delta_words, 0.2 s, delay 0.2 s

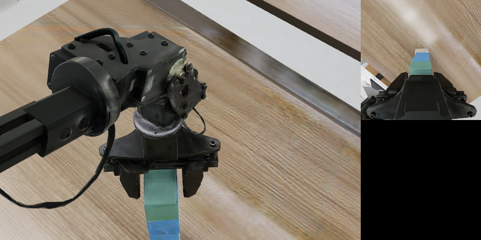R -18 460 294, 1 100 1, 100 -1 5, 40. Camera 596, 0 78 62, 100 0 0

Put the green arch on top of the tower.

R up 10 tipaway 0 open 12
